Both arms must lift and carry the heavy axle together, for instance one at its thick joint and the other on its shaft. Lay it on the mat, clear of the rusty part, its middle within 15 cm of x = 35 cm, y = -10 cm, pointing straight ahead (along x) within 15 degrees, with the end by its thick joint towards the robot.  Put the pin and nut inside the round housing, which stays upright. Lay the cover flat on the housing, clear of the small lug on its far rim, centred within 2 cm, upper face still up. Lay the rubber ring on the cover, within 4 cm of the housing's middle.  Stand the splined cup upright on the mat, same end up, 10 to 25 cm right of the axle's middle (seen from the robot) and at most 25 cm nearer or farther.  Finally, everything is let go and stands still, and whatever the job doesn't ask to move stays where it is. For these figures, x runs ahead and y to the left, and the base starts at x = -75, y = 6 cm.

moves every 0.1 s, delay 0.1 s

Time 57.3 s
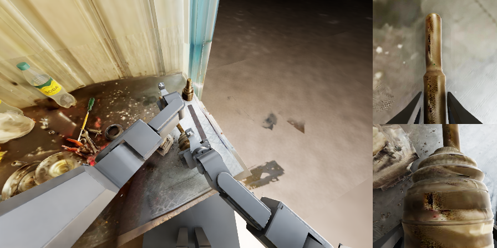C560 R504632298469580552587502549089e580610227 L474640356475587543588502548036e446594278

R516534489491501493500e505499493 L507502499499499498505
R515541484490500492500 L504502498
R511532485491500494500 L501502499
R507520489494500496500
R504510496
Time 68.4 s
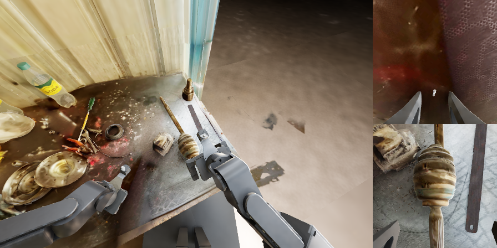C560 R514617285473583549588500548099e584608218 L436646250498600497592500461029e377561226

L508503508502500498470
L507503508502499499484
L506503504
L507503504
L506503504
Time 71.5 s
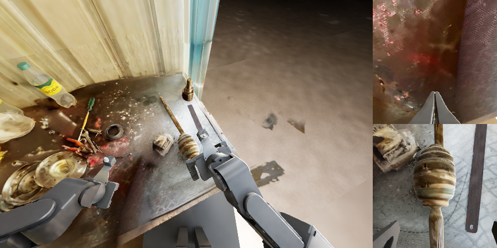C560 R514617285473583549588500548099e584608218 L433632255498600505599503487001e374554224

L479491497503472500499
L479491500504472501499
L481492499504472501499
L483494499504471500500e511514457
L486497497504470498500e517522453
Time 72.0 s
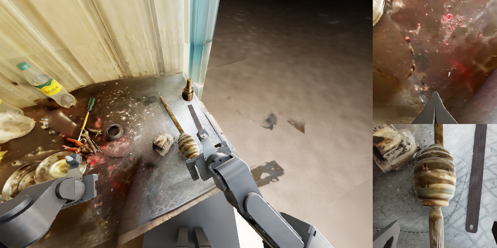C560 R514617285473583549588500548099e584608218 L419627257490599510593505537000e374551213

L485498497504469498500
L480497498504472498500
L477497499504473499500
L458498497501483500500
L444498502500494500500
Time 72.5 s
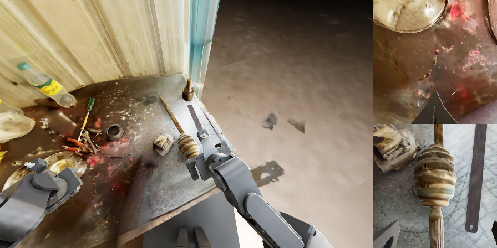C560 R514617285473583549588500548099e584608218 L408622260486598516568498573000e380557195

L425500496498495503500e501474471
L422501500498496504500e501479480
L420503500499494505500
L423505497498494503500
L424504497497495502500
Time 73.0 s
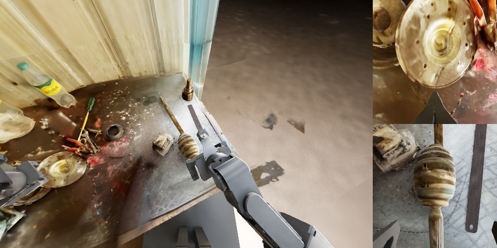C560 R514617285473583549588500548099e584608218 L378620264484597518567497574000e381549186

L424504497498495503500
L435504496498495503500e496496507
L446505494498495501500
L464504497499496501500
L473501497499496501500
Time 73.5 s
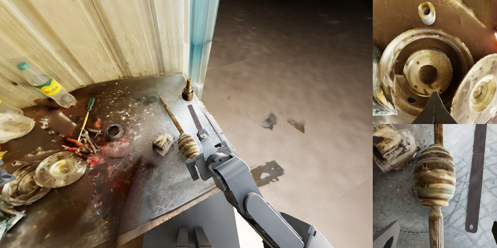C560 R514617285473583549588500548099e584608218 L350621265481597517565499576000e379545188

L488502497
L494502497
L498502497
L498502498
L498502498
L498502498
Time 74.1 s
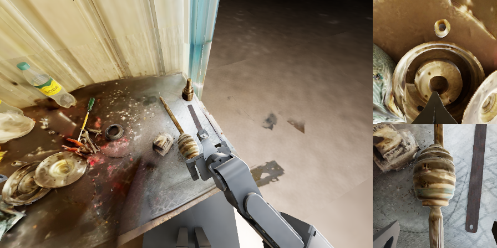C560 R514617285473583549588500548099e584608218 L345621264480597516564500577000e378544190

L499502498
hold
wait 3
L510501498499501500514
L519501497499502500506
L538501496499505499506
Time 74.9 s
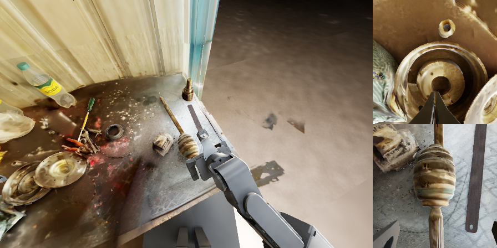C560 R514617285473583549588500548099e584608218 L345620264480597516563500578004e378544190

L551503492498506498500
L565507487498508497505
L573509485498508497505
L578508486498509496508e511515487
L579507488498510496507e510518493
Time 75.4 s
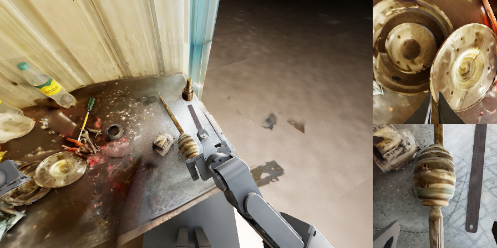C560 R514617285473583549588500548099e584608218 L368620263482597515569502572008e380546187

L578511489499508495509
L577513493499509495506
L572516493497516495507
L570519493494522493505
L562522491491525494506
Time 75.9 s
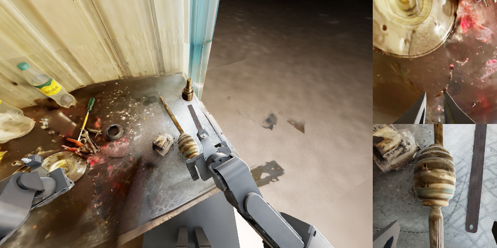C560 R514617285473583549588500548099e584608218 L402627258490599512581502558020e381554191

L555522495492527495500
L545521495493523496500e501520529
L537521493493518497500
L525517495495511498500
L518513496497507498500
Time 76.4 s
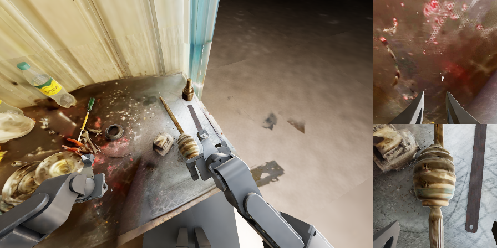C560 R514617285473583549588500548099e584608218 L424636257499600501597501523024e379561205

L511507496499503498500
L508504497
L506502498
L506502498
L506502498
L506502498
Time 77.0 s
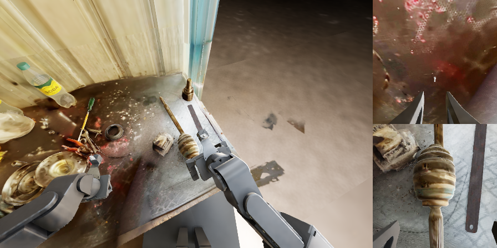C560 R514617285473583549588500548099e584608218 L426638257500600500598501518024e380563207

L505502498
L503501498
L501501498
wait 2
L500507500
L498513501
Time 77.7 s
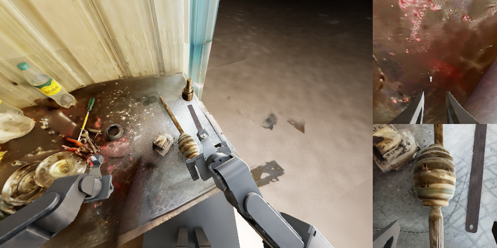C560 R514617285473583549588500548099e584608218 L427639257501600500598499518024e380564206

L497516500
L497516499
L499513500
L499510501
L499507502
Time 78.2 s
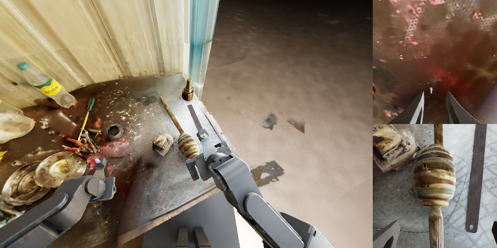C560 R514617285473583549588500548099e584608218 L427645256500600500598500518024e382567205

L499506502
L500504502
L499503503
L499503502
L499503503
L499503502
L499503503
L499503502
L499503502
L499503502
L499503502
L499503502
L499503503
L499503502
L499499502
L499496502
L498496505
L496496507
L495497508
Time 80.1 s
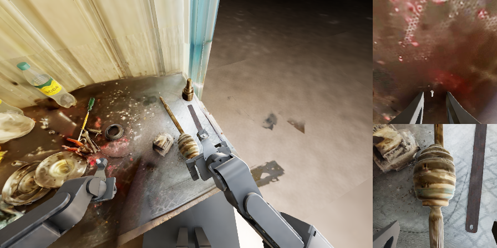C560 R514617285473583549588500548099e584608218 L427646256500600499598500518024e383567205

L496498505
L497499504
L497500504
L496502504
L496503504
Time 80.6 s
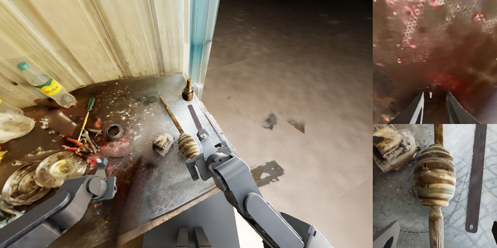C560 R514617285473583549588500548099e584608218 L427646256501600499598499518024e382567206

L496503504
L495503504
L495502505
L495502504
L495502504
L495503504
L495502504
L495502504
L495502504
L495502504
L495503504
L495503504
L495502504
L495502504500499501475
L495503504500499501475
L498501503500500500488
L499501502
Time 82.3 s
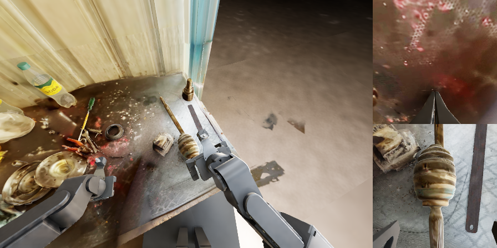C560 R514617285473583549588500548099e584608218 L426646257499600499598501519001e382567206

L499500503
L499500502
L499501502
L499500502
L499492502
L499483502
L498473503
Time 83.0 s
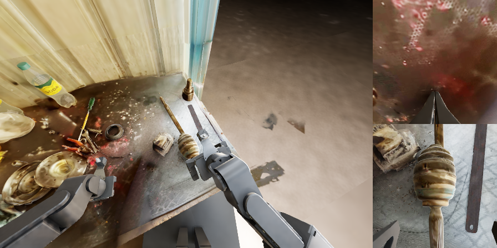C560 R514617285473583549588500548099e584608218 L426646256500600499598500519001e382567206

L498465504
L495470503
L498479500
L498489498
L496494499
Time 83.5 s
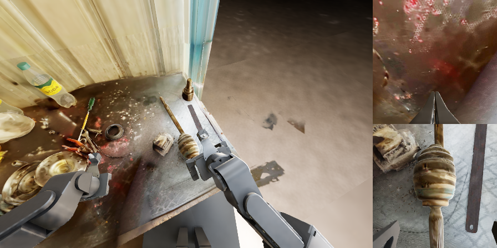C560 R514617285473583549588500548099e584608218 L427636257501600500598499519001e380563207

L495496500
L495497499
L495497499
L495497499
L497497500
L499498500
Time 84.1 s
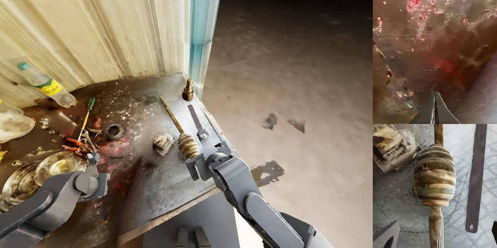C560 R514617285473583549588500548099e584608218 L426635257500600499598500519001e379561207

hold
hold
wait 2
L494497500501496501499
L489495501502492501499
L481491503504486502499
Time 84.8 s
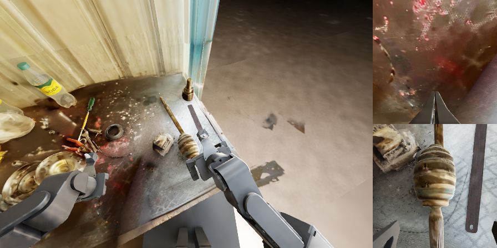C560 R514617285473583549588500548099e584608218 L425634257500600500597500522001e379560206

L475488504505482503499
L470486505506478503499
L468486505507475503499
L467488506508473503499
L469491504508472502499
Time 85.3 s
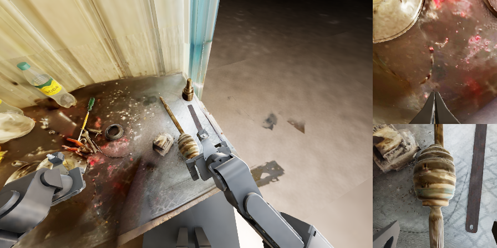C560 R514617285473583549588500548099e584608218 L408627259491599508583504556001e379556197

L460492505507479502499
L453492505505485502499
L439495502502489503499
L436497503501494502499e504494484
L429500501500495503499e503495489
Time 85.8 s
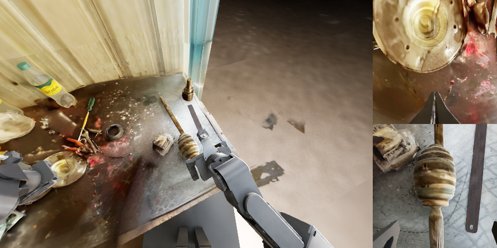C560 R514617285473583549588500548099e584608218 L388620264486598515568498573001e383555188

L429503502500494503499
L431505499500494502499
L432503501500495503499
L440500501500495503499
L451501501500496502499
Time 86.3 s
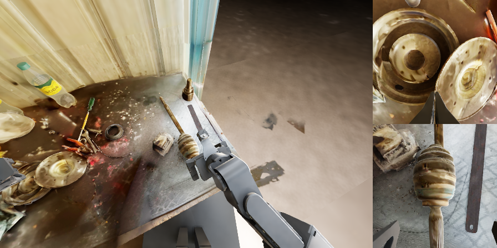C560 R514617285473583549588500548099e584608218 L358620265482597516566500576001e382552186

L468500503501497501499
L478500502500497501499
L489500503
L494500503e501506502
L498501503e502507500
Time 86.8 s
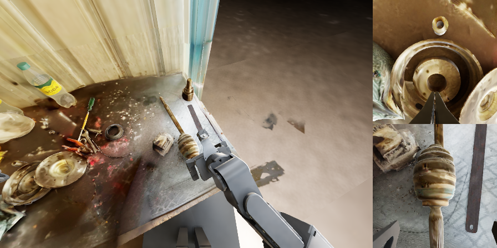C560 R514617285473583549588500548099e584608218 L346620265481597515564501577001e380550189

L498502502
L498503499
L498503499
L499502499
L501502499
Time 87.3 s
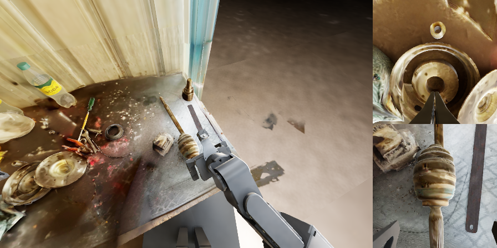C560 R514617285473583549588500548099e584608218 L345620266480597515564501577001e380551190

L501502498
L501502498
hold
hold
hold
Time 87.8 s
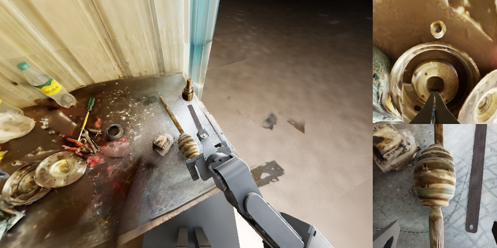C560 R514617285473583549588500548099e584608218 L346620266480597515563501577001e380552190

hold
L495506502501499500499
L490512503501497500499
L484522503499495500499
L482531501498494499499
L484530500498495499499
L488525499499496499499
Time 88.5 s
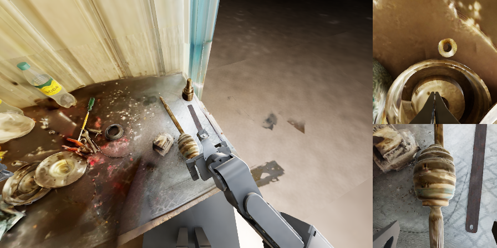C560 R514617285473583549588500548099e584608218 L339628268478596516559500581001e380556195

L495524498
L498524497
L501520496
L502515497
L502509499
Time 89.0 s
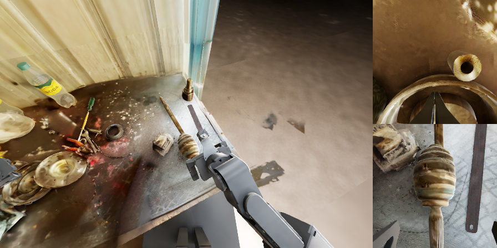C560 R514617285473583549588500548099e584608218 L336637268479597515556499583001e381560199

L502505499
L501502498499500500514
L502502499499500500510
L502502499499500500508
L502502499
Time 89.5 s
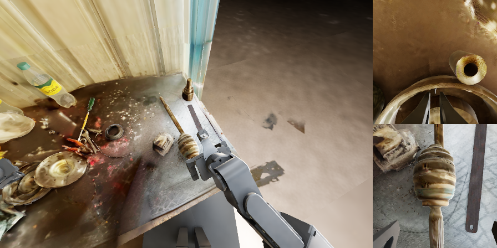C560 R514617285473583549588500548099e584608218 L336638268479597515556499583010e381561199

hold
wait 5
L500491500
L500482500
L500468503
L498459504
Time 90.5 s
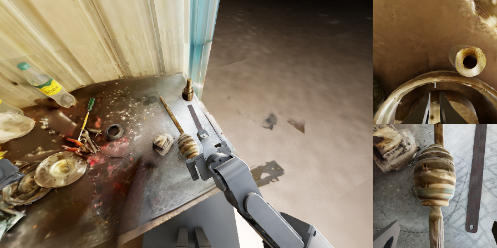C560 R514617285473583549588500548099e584608218 L338637267480597513555500584010e380560199

L495458516502503502500
L496464525502504503500
L497478534502503502508
L498485546503504503508
L497491558503504503513
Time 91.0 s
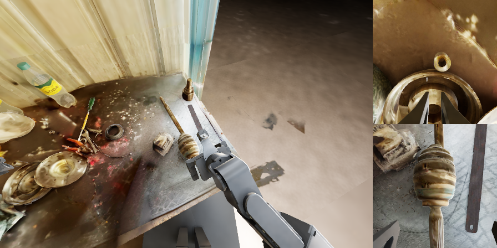C560 R514617285473583549588500548099e584608218 L338625275479597515557500582015e378555202

L494495560502504504509
L493497562502503504512e500512554
L492497559501502503508e504512553
L495501550502501501510
L500510537501501500507
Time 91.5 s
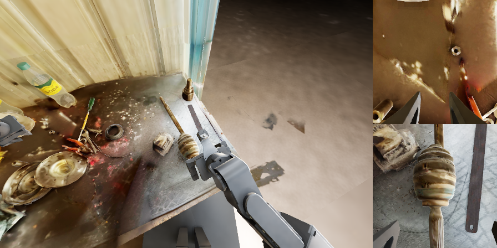C560 R514617285473583549588500548099e584608218 L336621307474594522564500577032e376559225

L500519520499500500506
L499522514
L498519505
L498516500
L498509497
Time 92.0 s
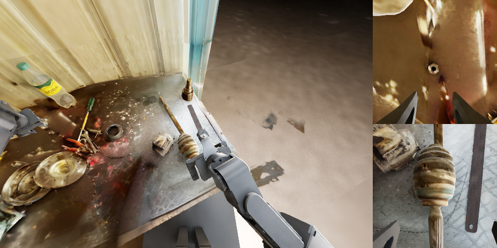C560 R514617285473583549588500548099e584608218 L336628316474594522565500576039e379564237

L499504499
hold
hold
L498509502
L496518504
L495528504499499499496
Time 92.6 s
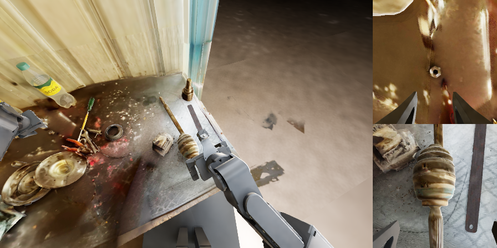C560 R514617285473583549588500548099e584608218 L335631317474594523565500576039e380564239

L493533503
L493528501
L494522498498497499500
L494516497
L495514498
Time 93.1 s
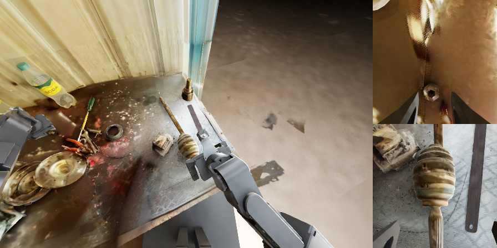C560 R514617285473583549588500548099e584608218 L333643320474594522565500576035e384567249

L497509498
L499504497
L499501498
hold
L500501498500500500464
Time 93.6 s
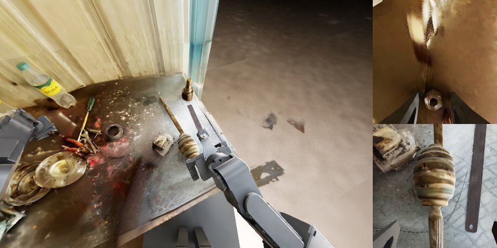C560 R514617285473583549588500548099e584608218 L332645320474594522564500577035e385567252

L499501498500500500464
L500501499500500500479
L500500499500500500484
L500501499500500500484
L500500499500500500484
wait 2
L499501498
L499501498
L499501498
hold
L500491497
L500481495
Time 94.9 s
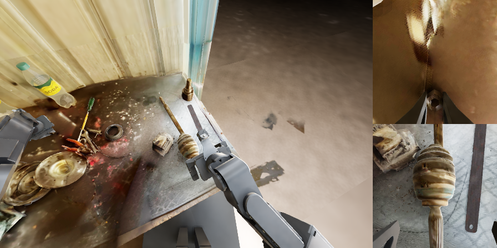C560 R514617285473583549588500548099e584608218 L332645320474594521564500577016e384566250

L501465492
L495447492
L494443490504503503490
L499450485504504502490
L504469468501506500490
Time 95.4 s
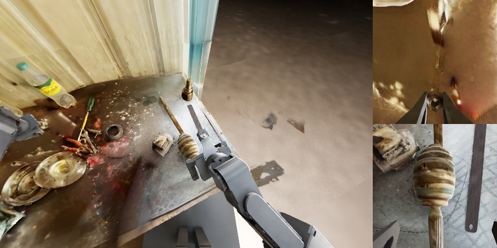C560 R514617285473583549588500548099e584608218 L334631312476595519564501577016e379563236

L506478459500508500490
L505484448499508500490
L507486443499508500490
L507488448498508500490e501484447
L508489457499507499490e505490455
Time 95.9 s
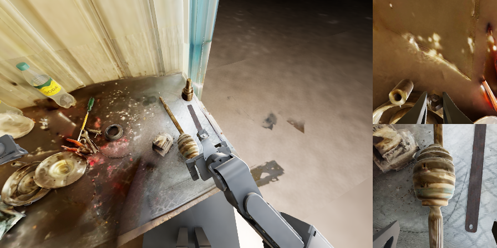C560 R514617285473583549588500548099e584608218 L338627284482597517571501570016e375554210

L505495476503504500490
L507509478501503499490
L506521489
L501526497
L500526502
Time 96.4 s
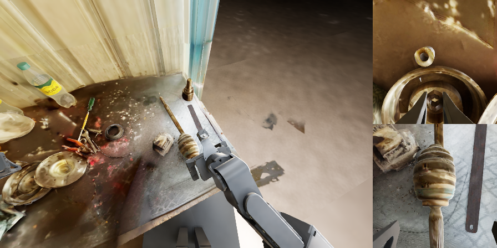C560 R514617285473583549588500548099e584608218 L341629273483597519576500565016e378553197

L500524500
L500519501
L499515503
L499509504
L500505502
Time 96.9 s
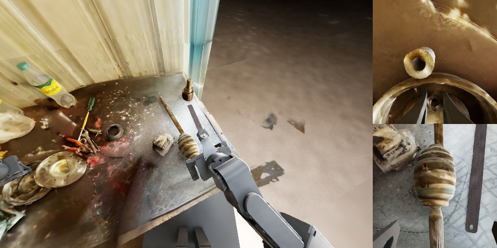C560 R514617285473583549588500548099e584608218 L340638273483597519576500565016e379557200

L502504501500500499514
L502503501500500499510
L502503501500500500509
L501502502
L501502502
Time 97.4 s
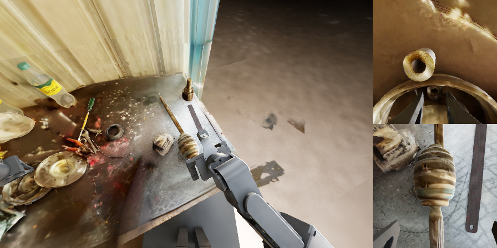C560 R514617285473583549588500548099e584608218 L340638273483597519576500565025e379557200

L500500503
hold
hold
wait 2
L502490499502499499500
L504481498503499499500
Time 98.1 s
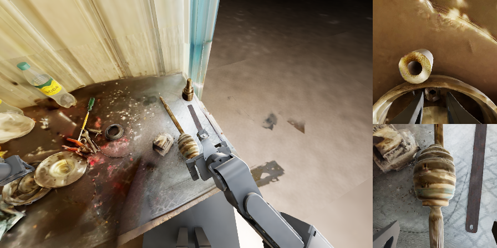C560 R514617285473583549588500548099e584608218 L340638273483597519576500565025e379557200

L508466495506499498500
L512456494508499497500
L516459491512498497500
L521468489515497496500
L529481480520495493505
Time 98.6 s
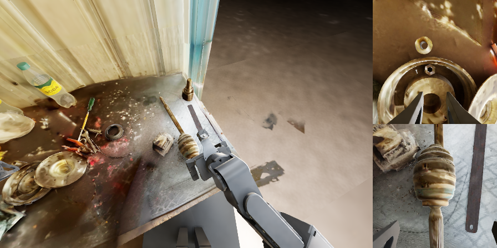C560 R514617285473583549588500548099e584608218 L344623270486594531573489568025e384555187

L532485476525494492505
L534488471527493491507
L534489468526492491505
L533489468526492491506e569526460
L533489468526492491500e570523467
